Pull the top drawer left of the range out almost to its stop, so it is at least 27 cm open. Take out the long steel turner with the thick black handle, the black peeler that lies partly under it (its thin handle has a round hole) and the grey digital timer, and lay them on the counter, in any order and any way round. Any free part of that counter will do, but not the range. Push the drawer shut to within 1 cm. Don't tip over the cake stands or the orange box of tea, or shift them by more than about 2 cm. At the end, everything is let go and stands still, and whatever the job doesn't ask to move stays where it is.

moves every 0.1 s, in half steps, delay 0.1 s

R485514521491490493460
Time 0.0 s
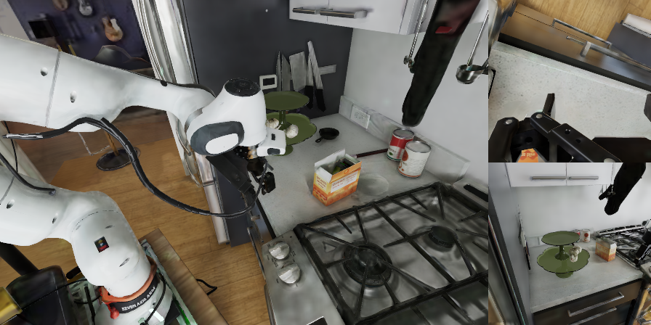C535 R497623387500596527438479576089e398521314

R473530540483480483460
R453550571470466470460
R440566592459456461466
R431576605455452457476
R429580609455450455486
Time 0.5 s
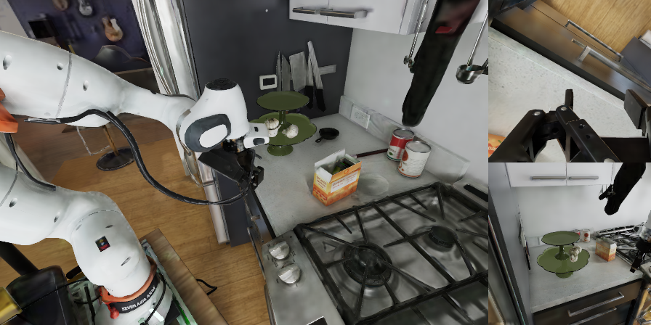C535 R490629397510599512424500565051e398520319

R434580611455450455500
R436580611457448457500
R442578612457450457500
R446576616457450459500
R452576622457450459500
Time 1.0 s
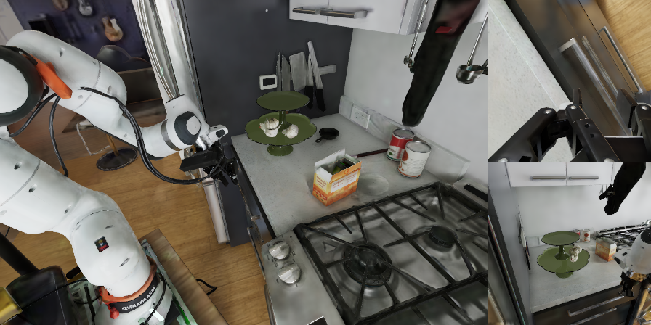C535 R474644416540591491413541528041e402519335

R454578623455452461500
R491590599462460467500
R525604574468466472500
R547598545477478482500
R550588525483486487500
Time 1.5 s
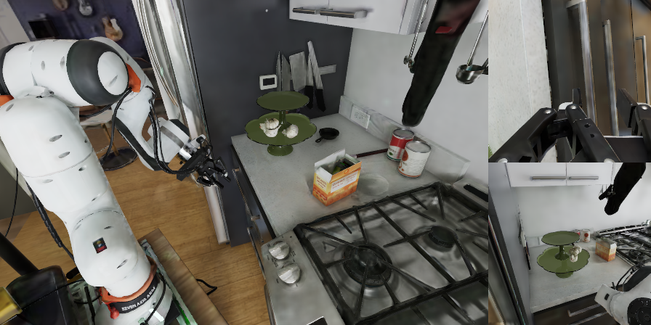C535 R469658430566574485425565487041e421522357

R535554518491494493500
R523524516498498494500
R513500517500500494500
R509488515501500492500
R507486512501500492500
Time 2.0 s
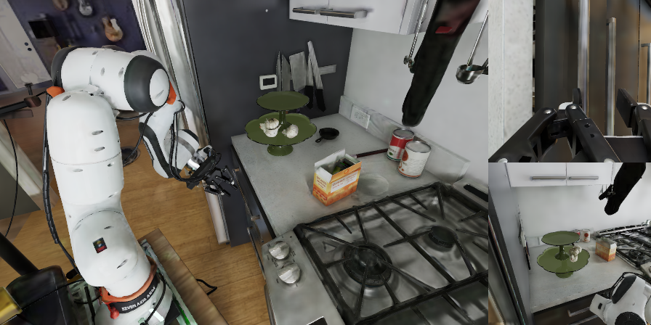C535 R473668432568572484426565479041e434529366

R507488510502500494500
R507492508
R506496504
R504498500
hold
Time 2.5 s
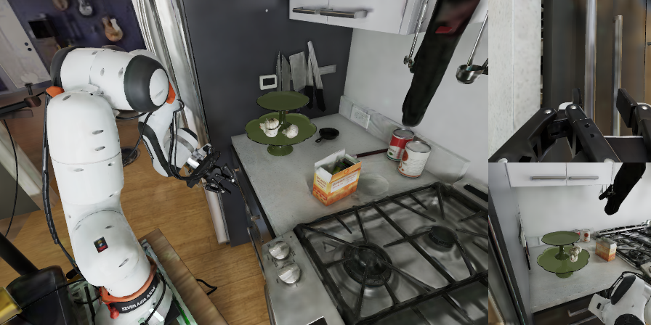C535 R474667433570570484428567480041e433529367

hold
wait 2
R516516495
R532532492
R545548487
R551562486
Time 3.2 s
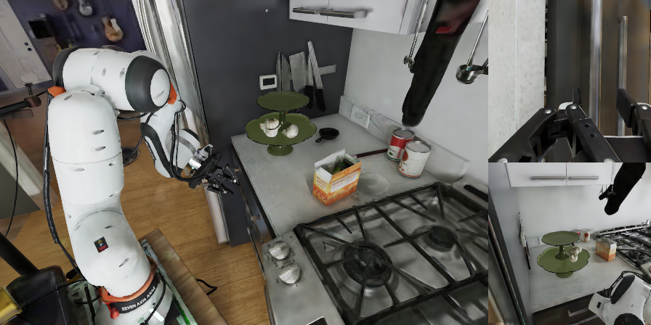C535 R477668432571569485430568479041e434530367

R543560491
R534554498500502506500
R518538505503502508500
R507524508503502508500
R499514508502500506460
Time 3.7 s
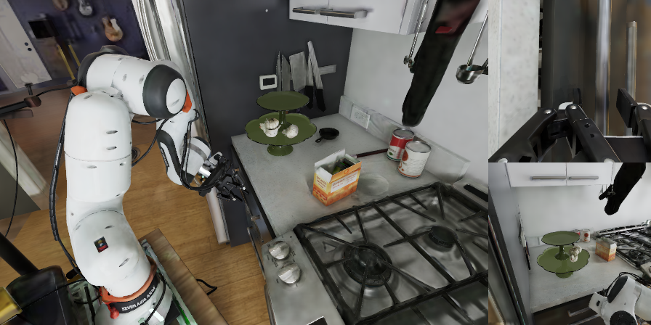C535 R485675429571568483430568479041e441534371

R497510508504500506460
R496508506502500506462
R496508504502500506472
R498506504502500504482
R500504504502500504485
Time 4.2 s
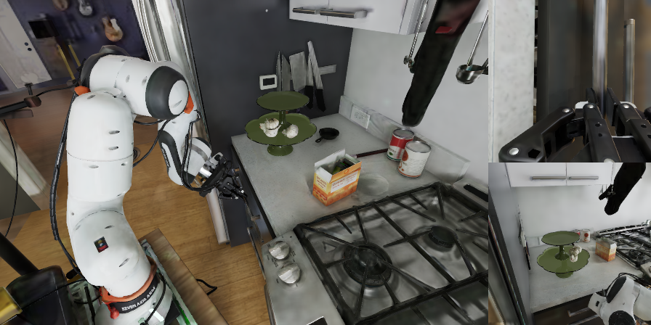C535 R485676430571568483429568480014e441534371

R488504501502500504485
R476504498502500504485
R447504490
R419504482
R380504470
R347504461
R318504454
R304504449
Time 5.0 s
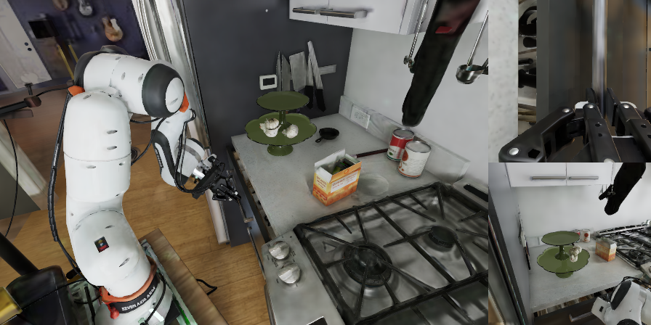C535 R476676427570569483429568481014e438533371

R302504450
R308504451
R323502456
R335502459
R355502466
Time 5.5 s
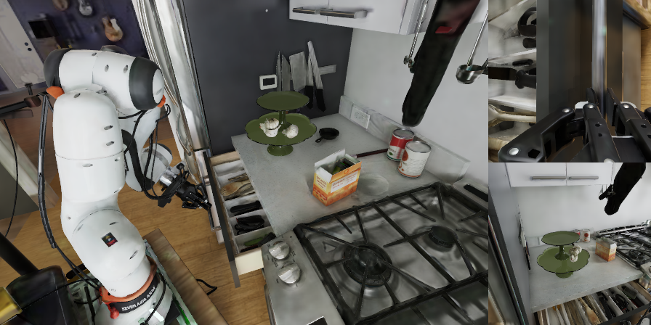C535 R445676419570569483429568481014e427530372

R372502469
R394502475
R408502480
R427502485
R439502488
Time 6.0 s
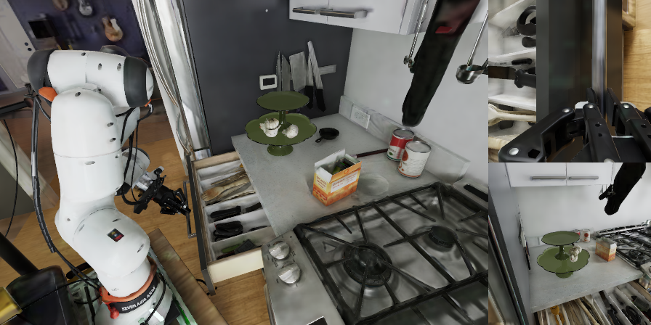C535 R426676414570570484428567481014e421530373

R453500493498498500535
R464498497498498500535
R456482501498500500534
R450462499498502498525
R448450498498502496516
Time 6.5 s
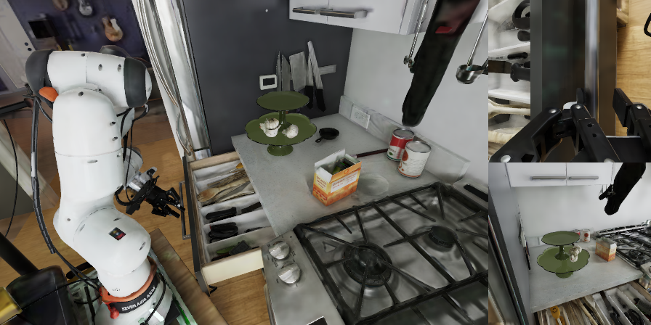C535 R419676414568572485427566481038e419530374

R452440497496500494507
R473446492495498490500
R493456488493496490500
R505468484493498490500
R511474481493498490500
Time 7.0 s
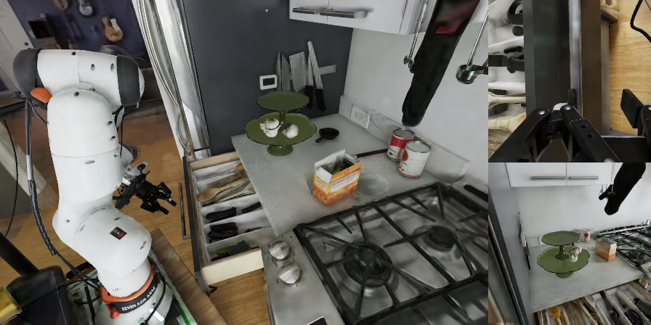C535 R410672417567573486425564483050e416529372

R511476479493498490500
R511476479493498490500
R507480483495498492500
R503484488498498494500
R503490492
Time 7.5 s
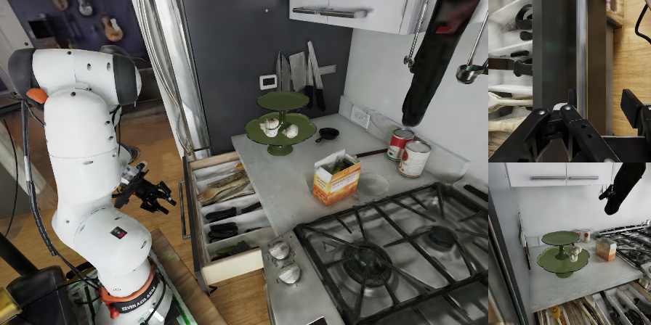C535 R411670415569571484427566481050e415528371

R504496494
R504500496
hold
R500504500
R498504502
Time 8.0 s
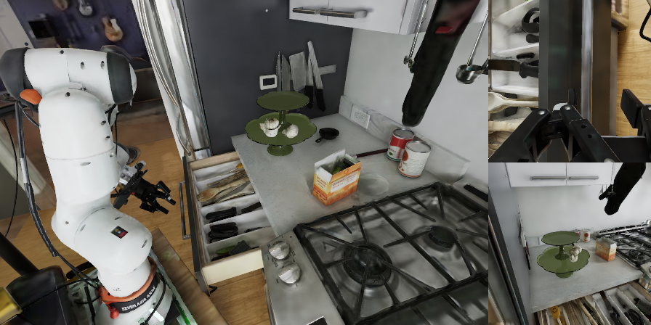C535 R412668414570569484429567480050e414527369

R498504502
R498504502
R498504502
R498504502
R498504502
R498504502
R508492501506514506486
R518482503515526509486
R534462506529544514490
R551442507539556515500
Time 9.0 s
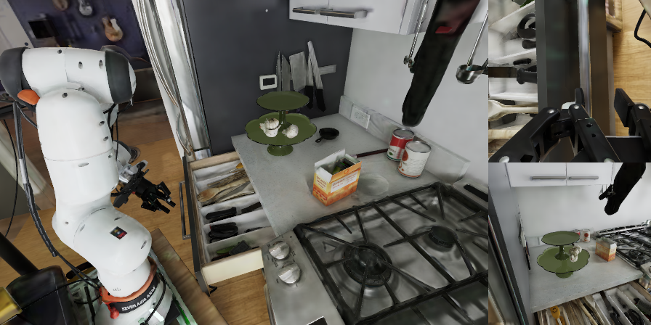C535 R412668414566572480425565487036e413526366

R564430504547564515500
R574424503549566513500
R590436504551566510500
R602450503551566510500
R619478504549566513500
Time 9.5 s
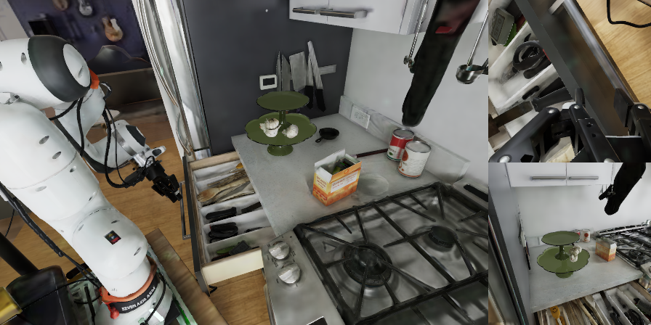C535 R422658416546585475423552537036e404520347

R627498503547566515500
R631514505545568517500
R629522505545572519500
R623526507543572519500
R619528510543572519500
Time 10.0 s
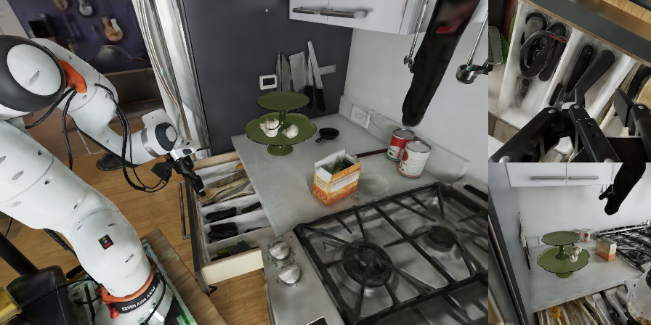C535 R446657418527595487445527579036e403519340

R593550512537564519500
R571574509531556518500
R537586507521540515500
R514588505513528513500
R500566504507516508500
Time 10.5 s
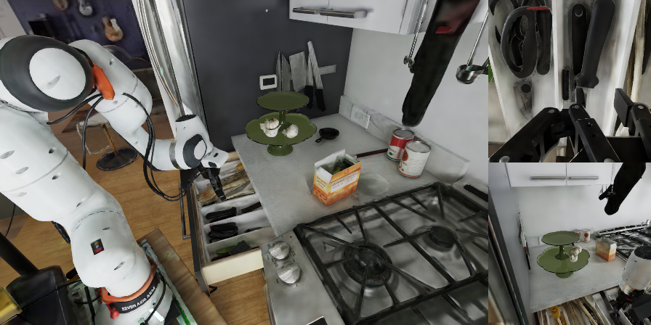C535 R463664420517599501475503597036e413519345

R496542504502510506500
R496522504502506502500
R500510506
R502506504
R502508502
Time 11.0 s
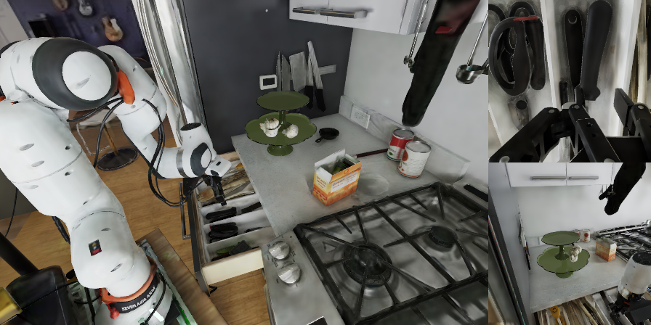C535 R463670420514599503480500598036e420520350

R502508502
R502508502
R500506502
hold
hold
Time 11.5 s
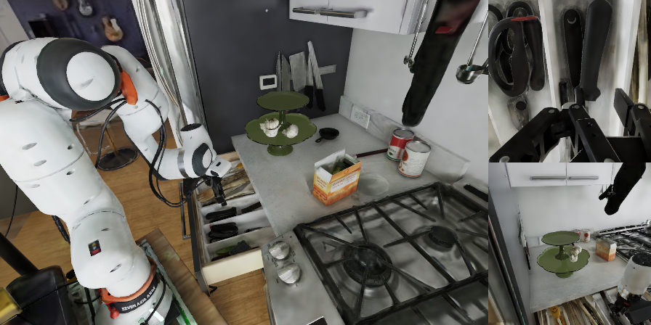C535 R463671421514599503480500598036e421520350

hold
hold
hold
R506528498500502500500
R512558497500504500500
R514580499
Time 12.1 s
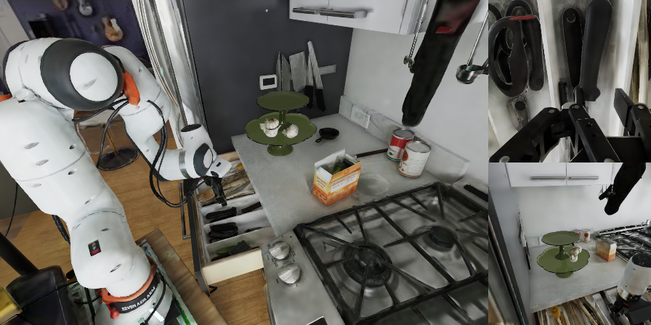C535 R464672421516599503480500598036e424521351

R512592501500506506500
R509582507500506506500
R505568512500504506500
R499542516
R500500500
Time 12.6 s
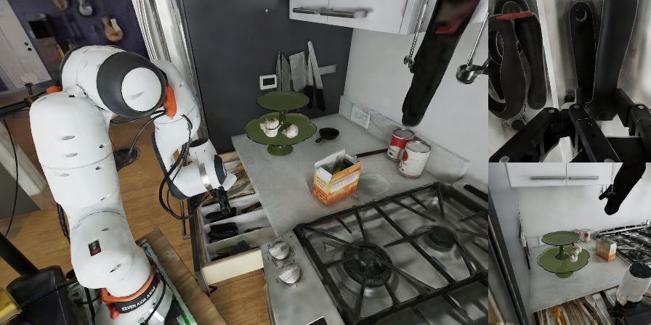C535 R467684419514599503483499599036e438526358

R500500500
hold
hold
hold
hold
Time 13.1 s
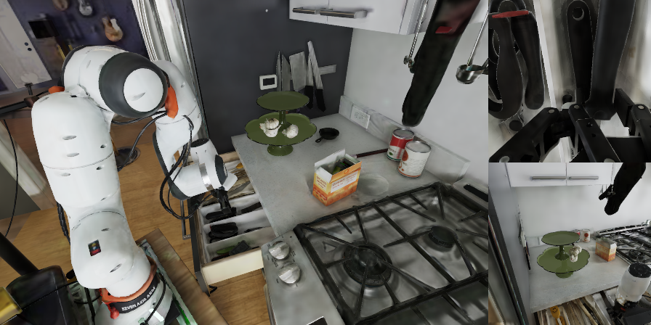C535 R467684419514599504483499599036e438527358

R494500504
R489500509
R489504509
R488510507
R492514503
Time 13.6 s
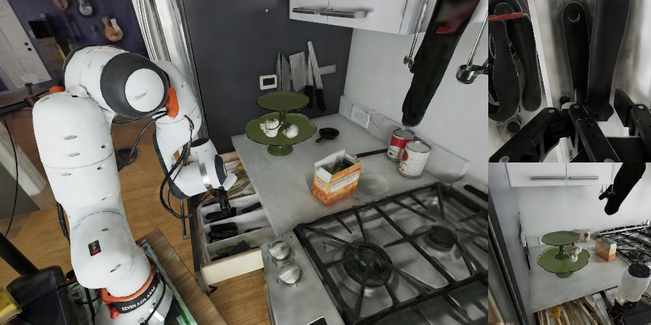C535 R466684420513599504484499599036e439527359

R494518502
R496514502
R498510502
R500504502
hold
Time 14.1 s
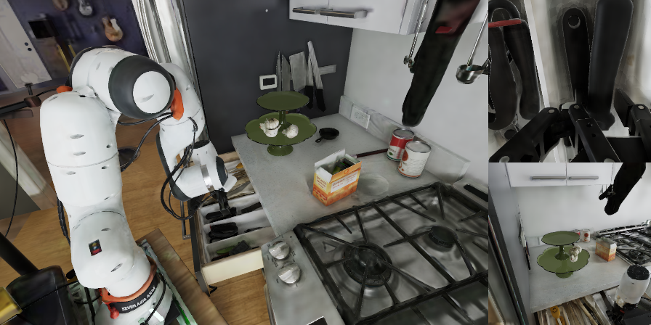C535 R465687420513599503483499599036e441528360

R500500502498500496463
R498500502498500496463
R498500502498500496467
R500500500498500498472
R502500498498500498472
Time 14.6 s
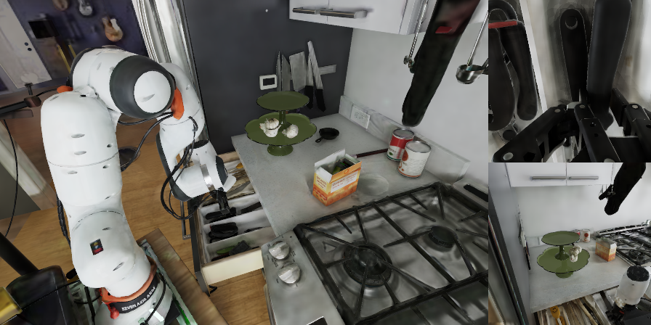C535 R465687421514599503483500599027e440528361

R502500498500500500472
hold
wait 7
R502470498497500510490
R504442500496500522490
R512420497492500533490
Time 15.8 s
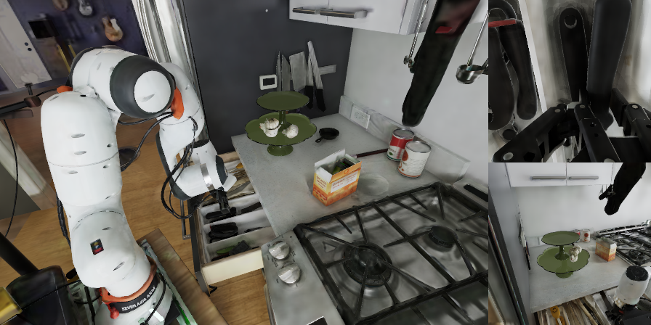C535 R465687421512599502484500599027e440528360

R508412495494496534490e436462446
R510388493493494545490e428462449
R487378493493492551490
R468372496494492555490
R425392495497492542490
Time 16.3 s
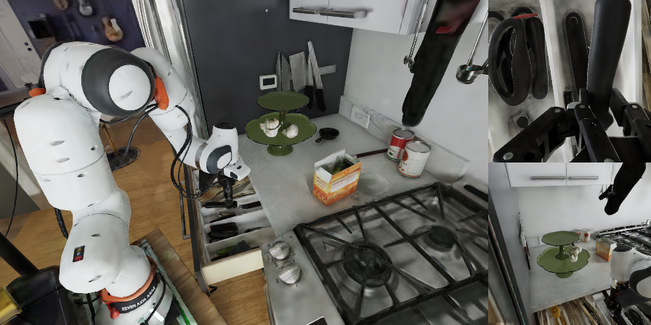C535 R467673420486599496486502599027e433524353

R387418492500494530490
R359440484499494520490
R346448473499496516490
R347450463499496512490
R351450460499496510490
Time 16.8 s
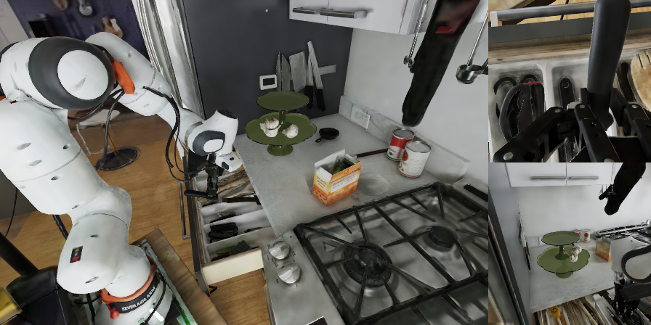C535 R446660419464593494484500599027e417520349

R357450460500498506490
R359450462500498504490
R398448469506498477490e316534389
R436446476511498453490e296560360
R471444482514502435490
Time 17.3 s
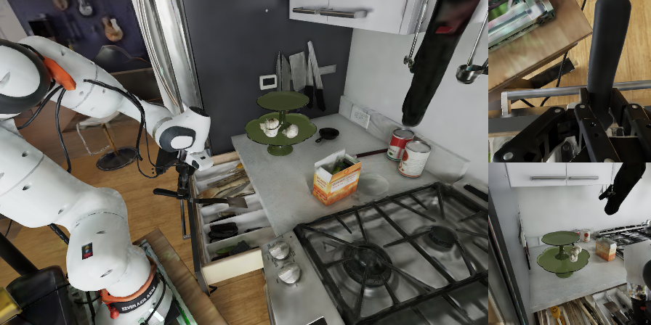C535 R421652415461592491482501598027e393521339

R493442484517502425490
R507454485517504431490
R517466487516504441490
R521482490513504461490
R522492494510504477490
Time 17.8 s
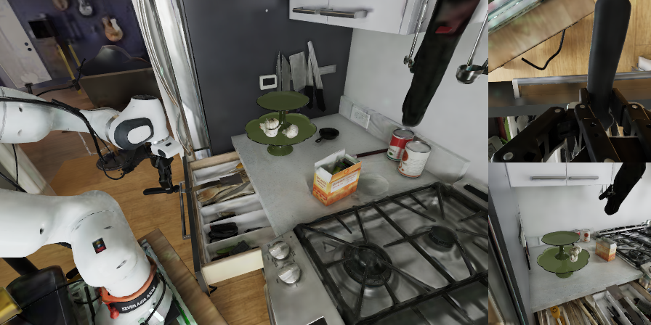C535 R417643413496600497481503598027e367533318

R520500499507504487490
R512504503506504494490
R508506505506504496490
R506506506504502498490
R502504506
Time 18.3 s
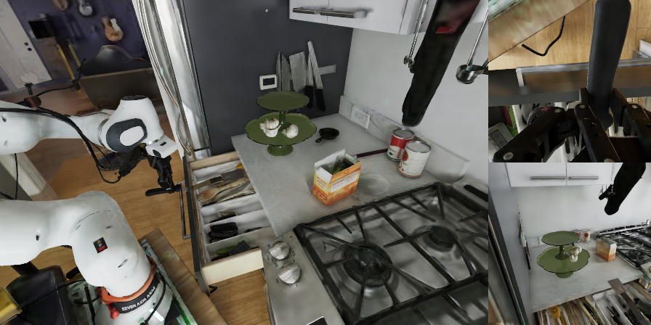C535 R419642412503600499482501598027e363537313

R502504504
hold
hold
hold
hold
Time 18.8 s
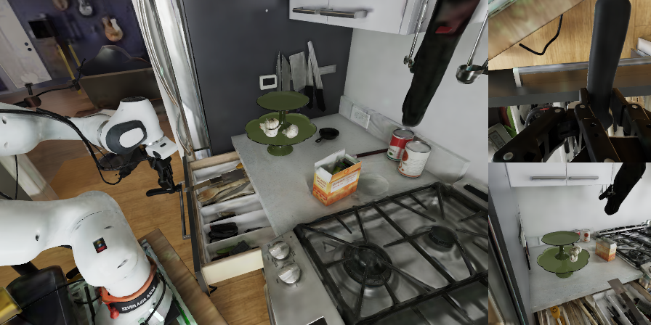C535 R419643413503600500483500599027e362538314

hold
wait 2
R536498501
R573498505500496500490
R625498509500494500490
R661500511498492500490
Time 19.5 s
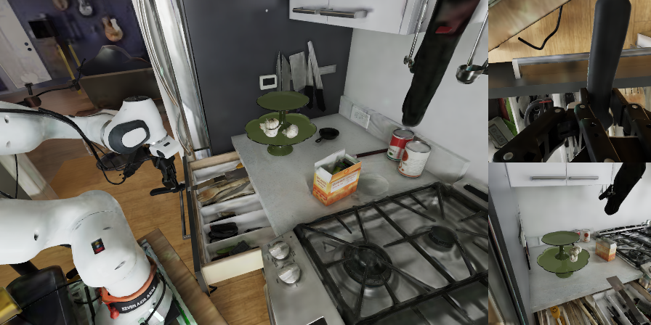C535 R425643413505600501482500598027e362537317

R679500514498492504490
R682502519497492508490
R680502528499490510490
R681504534499490512490
R681504538501490512490
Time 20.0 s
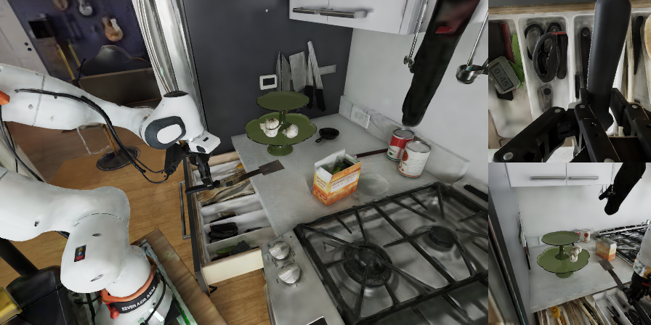C535 R459642412510600501478502598027e373529337

R683506537501490512490
R685506539503490510490
R685508539503490510490
R683510541505490510490
R679512544505490510490
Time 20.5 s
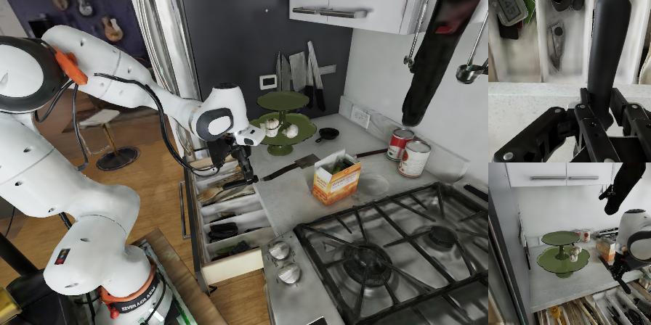C535 R494640414509600499473503596027e405521349

R664518545505494508490
R647524544505496508490
R611544538505500508490
R584562530503502508490
R554564522499502508490
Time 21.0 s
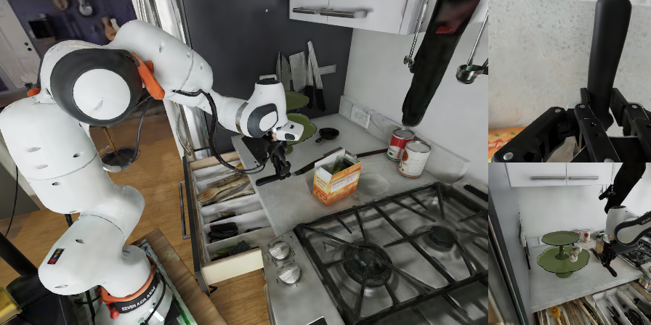C535 R522642418508600502468501595027e437523346

R535562520498502506490
R519544517
R511530513
R507518510
R506514506
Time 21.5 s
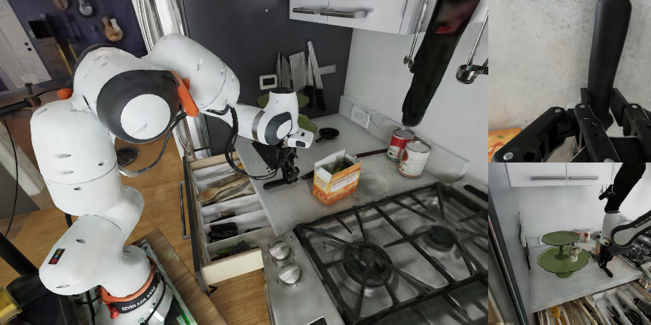C535 R527649421505600504467498595027e449528344

R506514502
R504516500
R502516500
R502512502
R502506502
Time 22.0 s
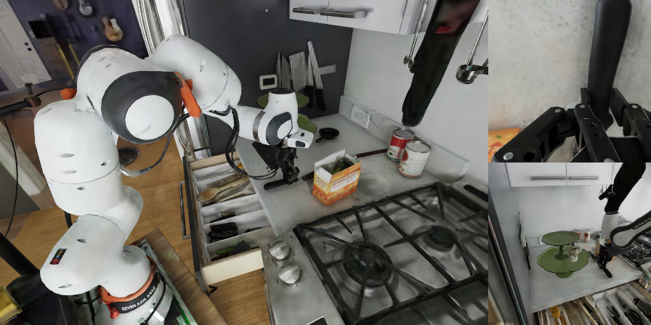C535 R528650421506600502468500595027e450528345

hold
hold
R498498496
R498498496
R496498496
R498498498
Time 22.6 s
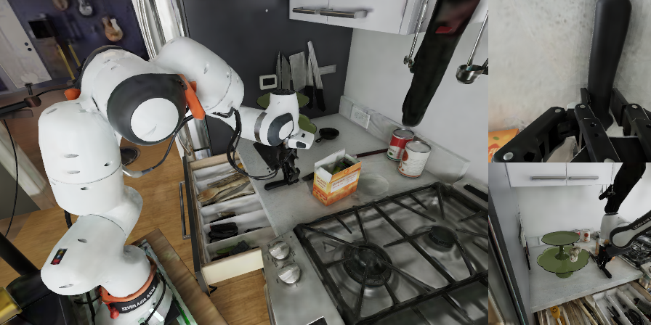C535 R528651421505600502469500595027e451529345

R498498498
hold
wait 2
R498496498500500500518
R498494498500500500518
R498458498500500500518
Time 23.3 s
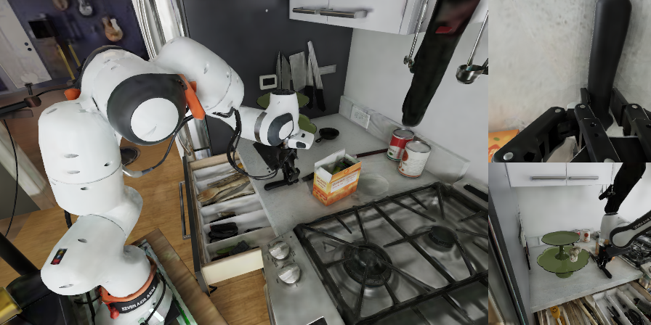C535 R528651421505600502469500595031e451529345

R496424498500500500510
R438424502496500500500
R382436502492500503500
R327470498488498501500
R299500490486498501500
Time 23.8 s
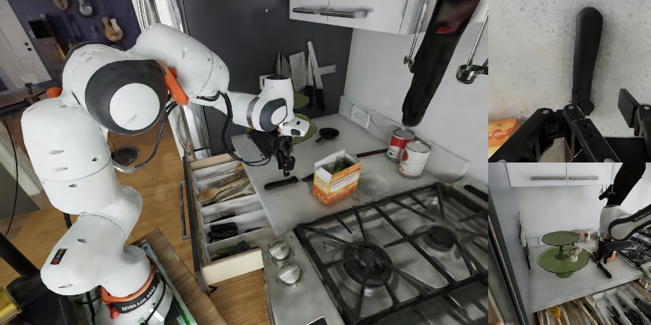C535 R521640425504600501469501595044e441525346

R288520479484500497500
R292526472482504495500
R297526470482506495500
R304524472483506493500
R314536471485506493500
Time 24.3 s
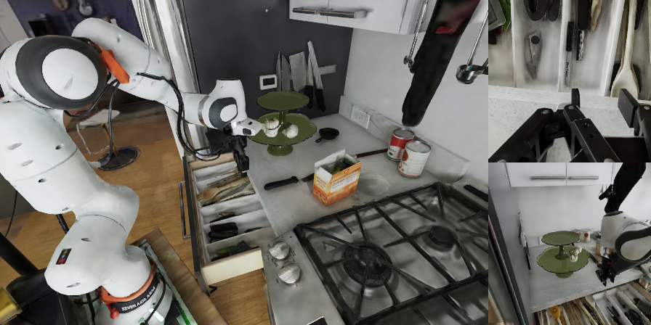C535 R481642428501600491467509594044e415520350

R323550468485506493500
R370594451486506495486e454504497
R413632438488506497486e531500516
R462656437492506499490
R488662443496504502500
